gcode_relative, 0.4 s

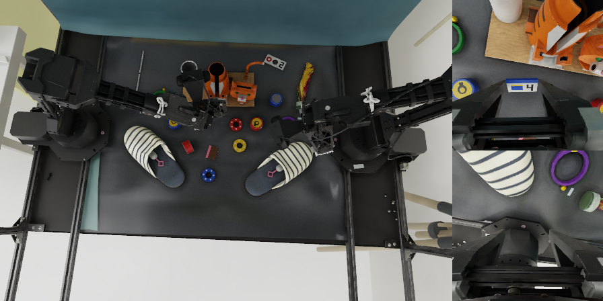R -10 -287 133, 7 -26 -96, 97 26 0, 61. L 75 56 87, 51 5 -86, 21 -98 7, 43. Camera -269 -23 943, 23 0 -97, 4 -100 1

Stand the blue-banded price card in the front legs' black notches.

T1 G91 G1 X0.0 Y0.0 Z0.0 A0.0 B0.0 C0.0 S61.8
T2 G91 G1 X21.3 Y-11.8 Z13.7 A4.4 B-14.9 C-4.3 S31.3
